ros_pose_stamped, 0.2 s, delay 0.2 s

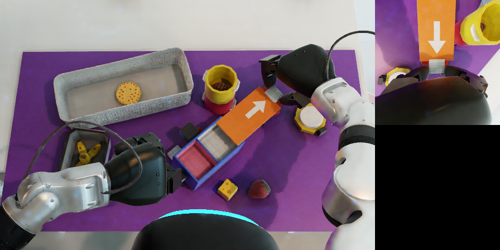R 406 -115 66, -4 33 -94, 68 70 22, 24, tips -30 68 135, -29 99 126, -56 41 57. L 231 103 112, 54 10 -84, 0 -99 -12, 35, tips 3 62 132, 6 105 135, 44 42 57. Camera 13 6 855, 37 4 -93, 8 -100 -1
right_pose: {position: {x: 0.4057, y: -0.1146, z: 0.0659}, orientation: {x: -0.356, y: -0.919, z: -0.151, w: 0.079}}
right_gripper: {position: 0.0244}
right_thumb: {thumb_x: -0.0303, thumb_y: 0.0675, thumb_z: 0.1347}
right_index: {index_x: -0.0288, index_y: 0.0989, index_z: 0.1265}
right_middle: {middle_x: -0.0564, middle_y: 0.0405, middle_z: 0.0568}
left_pose: {position: {x: 0.2315, y: 0.1030, z: 0.1123}, orientation: {x: -0.958, y: 0.015, z: -0.279, w: 0.056}}
left_gripper: {position: 0.0353}
left_thumb: {thumb_x: 0.0033, thumb_y: 0.0616, thumb_z: 0.1323}
left_index: {index_x: 0.0055, index_y: 0.1048, index_z: 0.1354}
left_middle: {middle_x: 0.0435, middle_y: 0.0423, middle_z: 0.0572}

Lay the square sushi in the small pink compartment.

right_pose: {position: {x: 0.4055, y: -0.1149, z: 0.0660}, orientation: {x: -0.356, y: -0.919, z: -0.151, w: 0.080}}
right_gripper: {position: 0.0000}
right_thumb: {thumb_x: -0.0302, thumb_y: 0.0680, thumb_z: 0.1346}
right_index: {index_x: -0.0289, index_y: 0.0992, index_z: 0.1265}
left_pose: {position: {x: 0.2396, y: 0.0238, z: 0.1094}, orientation: {x: -0.917, y: 0.297, z: -0.263, w: -0.035}}
left_gripper: {position: 0.0000}
left_thumb: {thumb_x: 0.0034, thumb_y: 0.0615, thumb_z: 0.1323}
left_index: {index_x: 0.0056, index_y: 0.1049, index_z: 0.1354}
left_middle: {middle_x: 0.0435, middle_y: 0.0423, middle_z: 0.0571}
